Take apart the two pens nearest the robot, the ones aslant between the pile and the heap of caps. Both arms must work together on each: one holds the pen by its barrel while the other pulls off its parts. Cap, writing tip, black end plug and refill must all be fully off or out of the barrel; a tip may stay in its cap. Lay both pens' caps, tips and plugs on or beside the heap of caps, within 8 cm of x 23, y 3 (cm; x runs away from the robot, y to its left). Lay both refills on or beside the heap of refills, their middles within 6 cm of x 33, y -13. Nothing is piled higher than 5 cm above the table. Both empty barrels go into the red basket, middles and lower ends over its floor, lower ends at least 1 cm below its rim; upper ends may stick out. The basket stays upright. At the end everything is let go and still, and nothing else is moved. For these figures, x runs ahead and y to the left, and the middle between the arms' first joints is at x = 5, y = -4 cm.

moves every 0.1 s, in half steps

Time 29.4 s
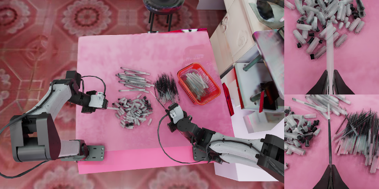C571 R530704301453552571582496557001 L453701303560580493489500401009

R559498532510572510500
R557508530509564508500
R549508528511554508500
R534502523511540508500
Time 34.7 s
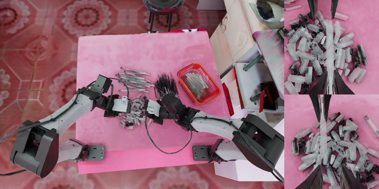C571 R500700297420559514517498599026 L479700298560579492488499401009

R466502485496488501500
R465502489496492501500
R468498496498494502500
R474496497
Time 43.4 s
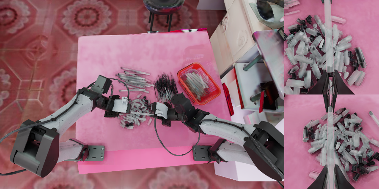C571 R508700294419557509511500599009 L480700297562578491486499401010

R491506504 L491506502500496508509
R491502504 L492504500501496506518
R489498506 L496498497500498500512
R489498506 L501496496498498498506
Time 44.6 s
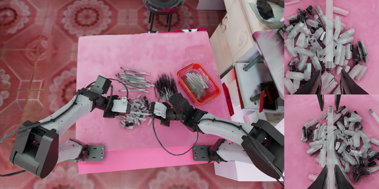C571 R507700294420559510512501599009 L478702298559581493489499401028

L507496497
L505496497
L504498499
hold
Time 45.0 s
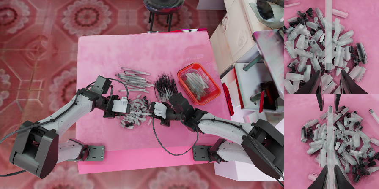C571 R507700294420559510512501599009 L478701298560580492489499401028

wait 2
L504500503
L507500505
L507500505
L507500505
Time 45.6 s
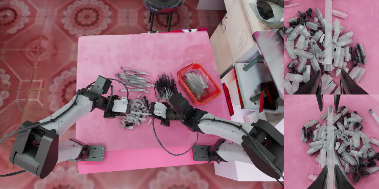C571 R507700294420559510512500599009 L478701298560580492490498401028

L505500507502502500480
L505500507502502500480
L505500507502502500490
L503500505
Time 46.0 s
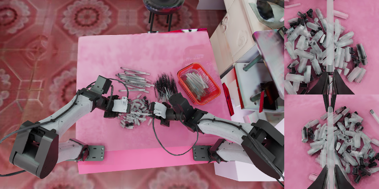C571 R507700294420559509512501599009 L478701298560580492490498401008

L503500505
L503500505
R508500502 L497500505
R513498498 L491500504
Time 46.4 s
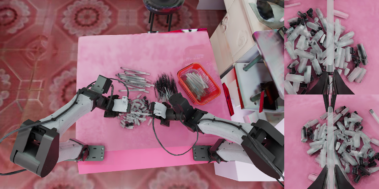C571 R507700294420559509512500599009 L479701298560580492489498401008

R516498499 L487498506
R520498494 L481500504
R526500493 L477500504
R529502489 L473504503
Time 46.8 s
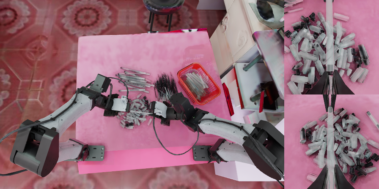C571 R508699295419558511513499599009 L479700299563577492487501401008

R527506485 L472510498499498506500
R525512485 L470514496498496510500
R524514484495498495493 L468518496497494514500
R524516484495498495493 L468520496497494514500
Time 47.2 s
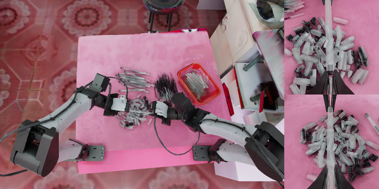C571 R508698295418557511512498599009 L479699299565576492486502401008

R524516484495498495493 L468520496497494514500
R524516484493498495493 L468520496497494514500
R521516486493498495493 L468520498497494516500
R515514487495498495493 L476518497498494512500
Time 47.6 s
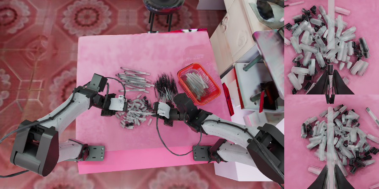C571 R511700294420559510513500599009 L475701300560580493489499401008

R500504492 L499504494
R495496497 L509498496
R494494501 L513492498501504494500
R496494501 L512492502501502494500
R495494503 L510492502501502494500
R495494503 L510492502501502494500
R495494503 L510492502
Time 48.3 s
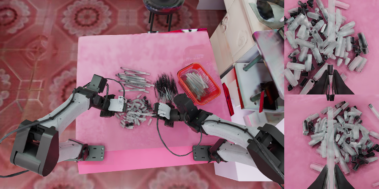C571 R512701293420560509512501599009 L474702299558581492490498401008

R495494503 L508492502
R495494503 L506494501
R495496503 L505494503
R495496503 L504496503
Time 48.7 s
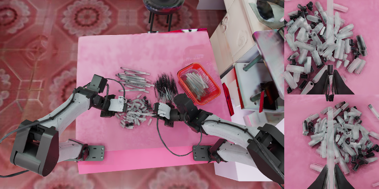C571 R512700293420559509512501599009 L475702298560580492489498401008

R497496504 L501496504
L501498504
L501498504
hold
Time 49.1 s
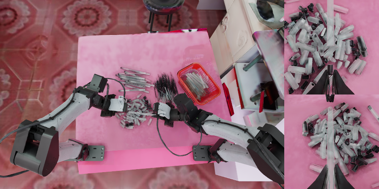C571 R512700293420559510512500599009 L475701299560579492489498401008

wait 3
R522484513500512500493
R546470525500522500493
R546474523498520500493
R562484527493526495493 L505506495
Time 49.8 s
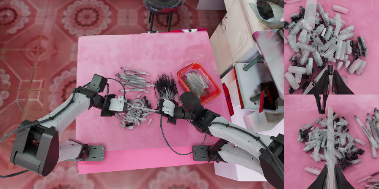C571 R515693297418554518518496598009 L475701299560579492489499401008

R571500522486530489493 L510510492
R584492527486536489493 L514514489
R588484530487538491493 L513518484
R590488530488538489493 L512522480
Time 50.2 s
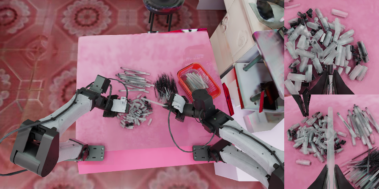C571 R526687303422555530533496594009 L478702298561579492487500401008

R589492532486538489493 L510524482497496504500
R589494532484540489493 L511524484499494504500
R591496532484540489493 L511524486499494504500
R580502526484536489493 L509522487499494504500
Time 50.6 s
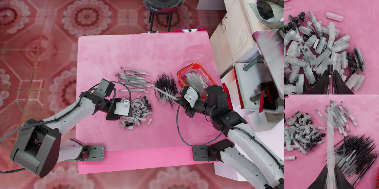C571 R538683309430557543551498586009 L481704295561578490486499401008

R582506527484536489493 L508522489501494504500
R584506529484538489493 L508524489501494504500
R582506528486536489493 L506524489501494506500
R582504528488536489493 L501520496501492506500
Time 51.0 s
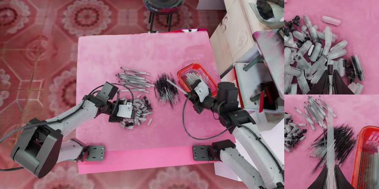C571 R550681315440561552566500575009 L484706293562578490486499401008

R584506529488536489493 L494516501501492506500
R580508528488534489493 L489516502501492506500
R582518530486536489493 L488516498501494506514
R584528531484540489493 L488516498501496506514
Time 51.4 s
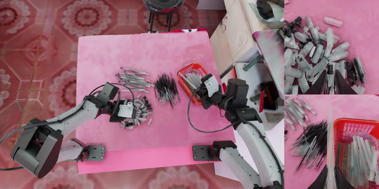C571 R562681321452564560578500562009 L485706293562578491487499401017

R569554520477530483493 L486516497501496506509
R551570512471520480493 L490510498501496506500
R530584502467512479493 L487482514
R523588496468508477493 L482456531
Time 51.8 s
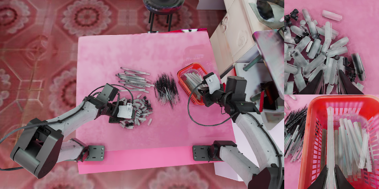C571 R568690323462575555584502554009 L483707293559580491489498401021

R519560496479506482493 L476452558502496498500
R513534494488504487493 L472460578503494496500
R513514498496504491493 L476482558498496498500
R511510498497502493493 L477500553493498496500
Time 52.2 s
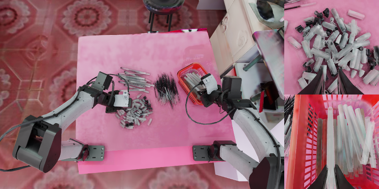C571 R569695323466579551585502553009 L479702305559580498495501400021

R509510498497502493493 L480502557493496495500
R507510497497502493493 L484498558495496493500
R507508497497502495493 L486496562498496491500
R505508497 L488496561498496489500
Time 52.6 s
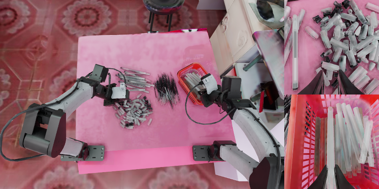C571 R570696323469580551585500553009 L475703315559580500500500400021

R503506496 L488498561498496489500
R501506496 L494498540498498489500
R501504496 L498496532498500489500
R501504496 L498496528498500489500
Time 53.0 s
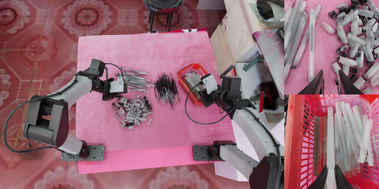C571 R570696323469580551585500552009 L473704322560580502504500400021

R501504496 L497496534498500491500
R499502496 L496496530498500491500
R499502496 L499496524498500491500
R501502496 L498496520498500491500
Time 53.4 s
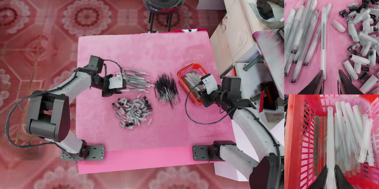C571 R570696323469581551585500552009 L472704327561579504506501400021

R499502496 L498496518496500491500
L498496520496500491500
L500496518496500491500
L502496511495502493500
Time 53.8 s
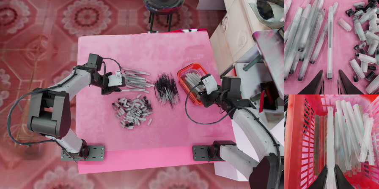C571 R570696323469581550585500552009 L471704330561579505507501400021

L503498505495502493500
L504496503497502493500
L504498501497502493500
L504498501495502493500
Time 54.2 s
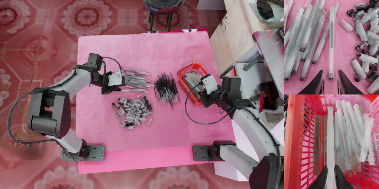C571 R570696323469581550585500552009 L471704330561579505507501400021

R500500500500500500514 L514514501495504493500
R500500500500500500510 L526530503497506493500
R500470500507494505507 L528536503499506496500
R498440500514488511500 L528532503501506496500
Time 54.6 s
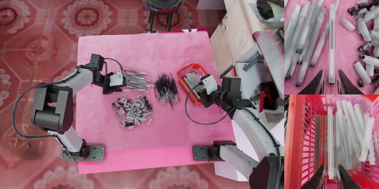C571 R570696322468581550585500553018 L473708331562578502505499400021

R496438501514488511500 L524520501
R473426501518480512500 L522516500
R449428492520472514500 L521518498
R451440490516474513500 L519516496
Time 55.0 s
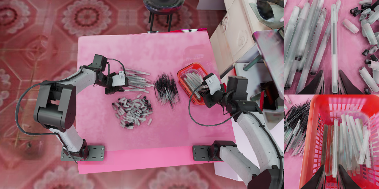C571 R568687321461575553581500559018 L475710332563578503504500400021

R434456483514472513500 L520518494
R422474481510470510500 L518520491
R407484475510468510500 L518522491
R434490485508478510500 L514520491
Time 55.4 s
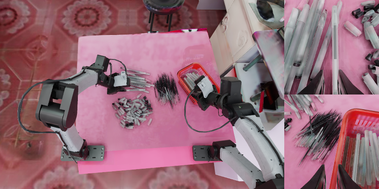C571 R556684317449571548569500572018 L477711332563577503504501400021

R438494486508482512500 L510516490
R433494487508482512500 L506512489
R414494479510476512500 L506510489
R435490489508482510500 L506510489
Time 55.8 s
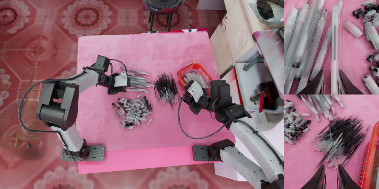C571 R544686312441569542559501581018 L477712332563577503504501400021

R438494494508486510500 L506510489
R434498493508484510500 L506508491
R418508484508478510500 L503506495
R440504492507486507500
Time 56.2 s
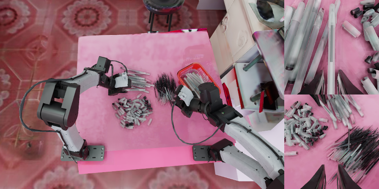C571 R534687307434566534548502588018 L478713331563577502504499400021

R441506499509488508505
R435508499509486508505
R420518490508480510500
R440512496507486507500
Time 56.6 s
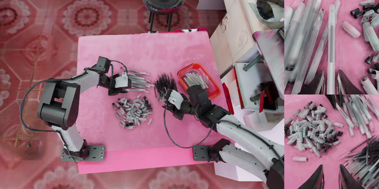C571 R524691304429565527537503593022 L478713331564577502504499400021

R441512499508486510507
R433512497510484512507
R424522491508478512500
R438516492506482509500
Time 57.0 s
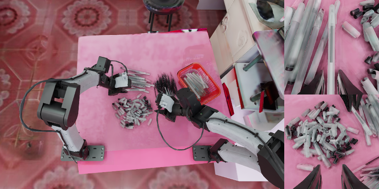C571 R515697301426565520527502596028 L478713331564577502504499400021

R445506497508486512508
R447498498507486514508
R448500496507484514500
R452500497506486511500
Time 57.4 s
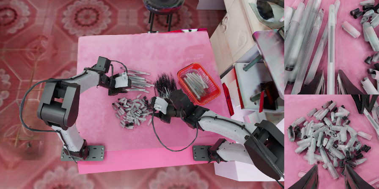C571 R509701299424564515521502598036 L478713331564577501504499400021

R457492500506488511500
R459488502506490511500
R462484505508490512500
R462484505508490512500
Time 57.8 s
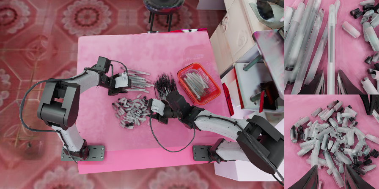C571 R506703297423563512517503598036 L478713331564577501504499400021

R462484505508490512500
R462486505506490511500
R466482506506492509500
R472480509506494509500
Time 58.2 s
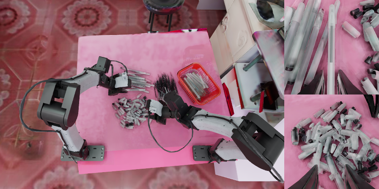C571 R504704297422562510515503599036 L478713331564577501504499400021

R476478509506494509500
R478480510506494509500
R480482508506496509500
R482484509507496507500
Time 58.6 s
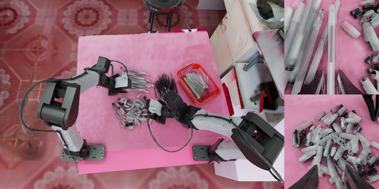C571 R503703297421561510514502599036 L478713331564577501504499400021

R484486507505496507500
R489488504503496505500
R494494501
hold
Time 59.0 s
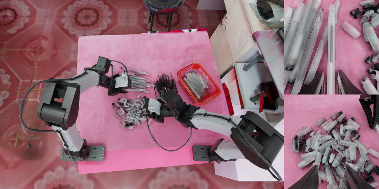C571 R501701298420559510512500599036 L478713331564577501504499400021

hold
hold
L500500498500500500479
L500500498500500500479
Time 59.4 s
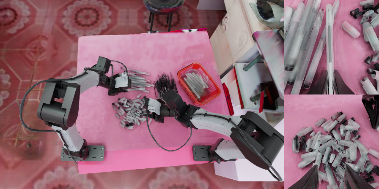C571 R501701298419559509512500599036 L478713331564577501504499400009

L500500500500500500493
L500500500500500500493
L500500500500500500493
L490476498
L482450498
L473432480500502500493
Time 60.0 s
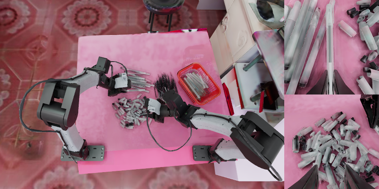C571 R501701298419559509512500599036 L477712329563577499503496400009

L465414469506506501493
L472422476510506500493
L475444452508510502493
L475472430502512502493
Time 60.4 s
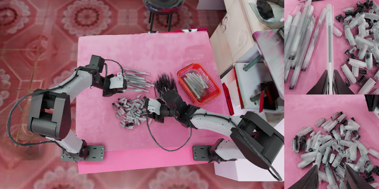C571 R501701298419559509512500599036 L473703324563578499501498400009

L477484432499510504493
L476480434504512503493
L474476436507512504493
L476480444507512504493
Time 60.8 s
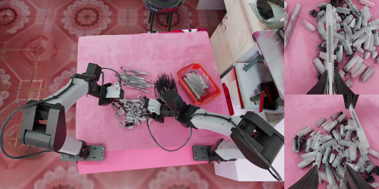C571 R501701298420559509512500599036 L470702312562578494495496400009

R488502500 L475480440507512504493
R473502501 L474482438507512504493
R471500500 L473486442505510505493
R467498504 L480486466505508505493
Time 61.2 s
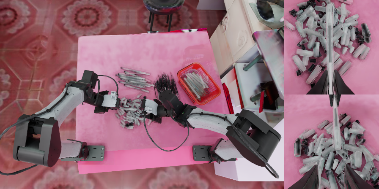C571 R497701297420559507509501600036 L467701302561579492490497401009

R464496509502506500500 L488490489505504505493
R457498510502508500500 L490494498505502505493
R461498511502508500500 L490494500505502505493
R469496512502508502500 L492494500505502503493
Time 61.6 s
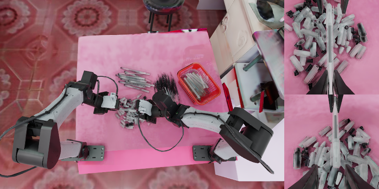C571 R491702296420560506508501600036 L467700301561579491489497401009

R481494515502508502500 L492494500505500503493
R483494513502508502500 L491496502505500503493
R482494511502508502500 L494496501
R478494508502506502500 L496500501
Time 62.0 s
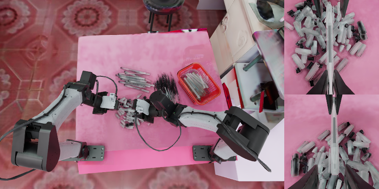C571 R489702297420560507509501600036 L466700301560580493488500401009

R478496510502506502500
R480496510502508502500
R486496511502508502500
R490494510502506502500
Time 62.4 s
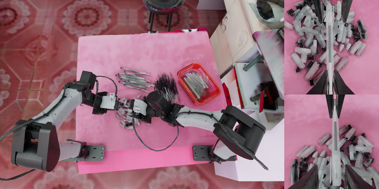C571 R486702297420560507509501600036 L466700301560580493488500401009

R494494511504506503500
R496494511504506503500
R496496509502506502500
R496496509502506502500
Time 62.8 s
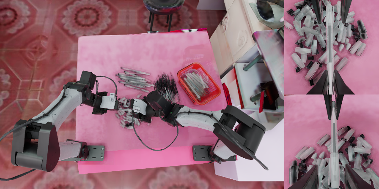C571 R486701297420560508510501599036 L466700301560580493488500401009

R496496507
R497498505
hold
hold
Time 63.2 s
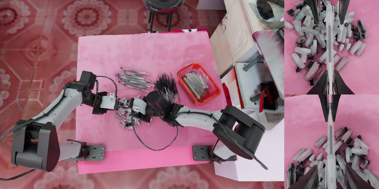C571 R485701298420559510512500599036 L466700301560580493488500401009

hold
hold
hold
R502500498500500500464
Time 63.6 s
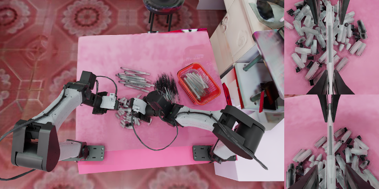C571 R485701298420559510512500599025 L466700301560580493488500401009

R502500498500500500464
R502500498500500500485
R502500498500500500492
R502500498500500500492
R502500498500500500492
R511500496
R521500496
